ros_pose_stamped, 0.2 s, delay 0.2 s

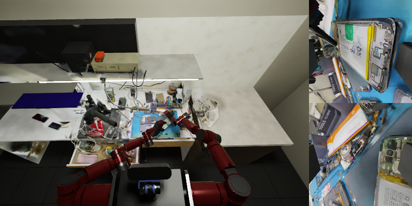R 692 -160 66, 72 19 -67, -45 -61 -66, 77. L 580 -107 49, 55 -58 -60, -42 43 -80, 78. Camera -70 -20 1186, 64 -1 -77, -2 -100 -1
right_pose: {position: {x: 0.6920, y: -0.1601, z: 0.0659}, orientation: {x: -0.838, y: 0.364, z: -0.320, w: 0.252}}
right_gripper: {position: 0.0770}
left_pose: {position: {x: 0.5803, y: -0.1071, z: 0.0490}, orientation: {x: -0.333, y: 0.830, z: -0.415, w: 0.166}}
left_gripper: {position: 0.0776}

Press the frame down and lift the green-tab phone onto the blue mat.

right_pose: {position: {x: 0.6920, y: -0.1601, z: 0.0659}, orientation: {x: -0.838, y: 0.363, z: -0.320, w: 0.252}}
right_gripper: {position: 0.0780}
left_pose: {position: {x: 0.5812, y: -0.1053, z: 0.0520}, orientation: {x: -0.338, y: 0.829, z: -0.413, w: 0.167}}
left_gripper: {position: 0.0777}
